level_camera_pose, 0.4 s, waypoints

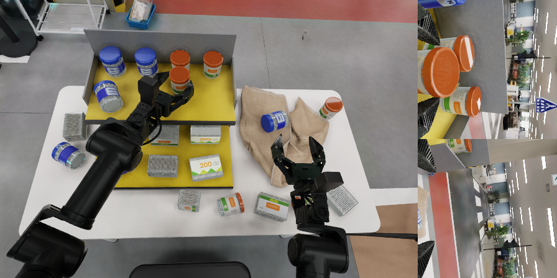R 300 656 361, -3 0 100, 99 15 3, 95. L -53 666 563, 42 17 89, 90 -1 -43, 76. Camera 866, 5 89 44, 100 -6 0
R575664340497500600599515503095 L487666391542517589590499457076

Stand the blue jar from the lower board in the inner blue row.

L481665379543517589590500456075
